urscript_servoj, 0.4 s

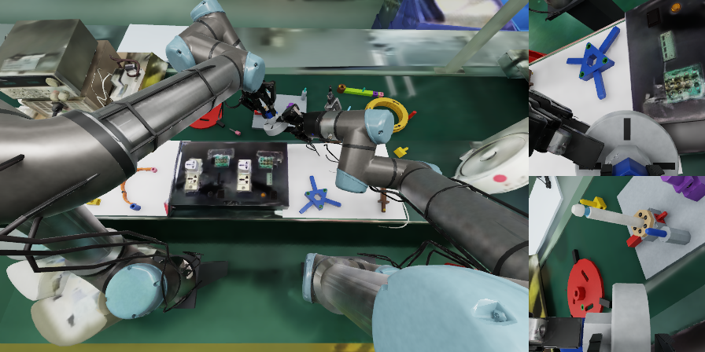R joints 81 -92 137 -166 -46 -143, 491 -61 201, 47 63 -62, -31 -54 -79, 41. L joints 62 -68 87 -105 -128 -16, 525 -12 217, -33 -52 -79, 8 82 -57, 27. Camera 76 1 753, 38 0 -93, 1 -100 0
servoj([1.4167, -1.6094, 2.3945, -2.8996, -0.8008, -2.5023]) # right
rq_move(137) # right
servoj([1.0764, -1.1911, 1.5256, -1.8401, -2.2317, -0.2862]) # left
rq_move(176) # left

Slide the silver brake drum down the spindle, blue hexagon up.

servoj([1.3679, -1.6952, 2.4076, -2.7848, -0.7764, -2.5619]) # right
rq_move(139) # right
servoj([1.0764, -1.1933, 1.5256, -1.8381, -2.2323, -0.2857]) # left
rq_move(255) # left
